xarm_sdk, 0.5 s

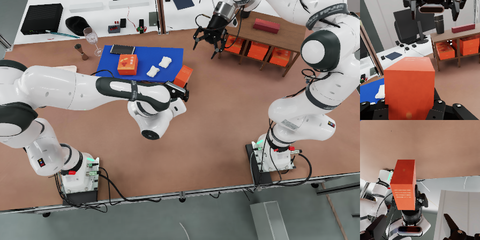R 352 -168 408, -65 53 -54, -48 -84 -24, 88. L 271 -55 318, 86 -41 -31, -48 -85 -21, 50. Camera -320 -10 1136, 43 -3 -90, -10 -99 -2
right.set_servo_cartesian([352.1, -167.5, 407.7, -156.1, 53.5, -10.3])
right.set_gripper_position(844)
left.set_servo_cartesian([271.1, -55.4, 317.5, -145.4, -68.1, -62.2])
left.set_gripper_position(482)

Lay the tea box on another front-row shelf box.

right.set_servo_cartesian([362.7, -145.3, 379.6, -157.6, 55.3, -11.8])
right.set_gripper_position(849)
left.set_servo_cartesian([271.1, -55.2, 318.0, -145.6, -68.1, -62.0])
left.set_gripper_position(108)
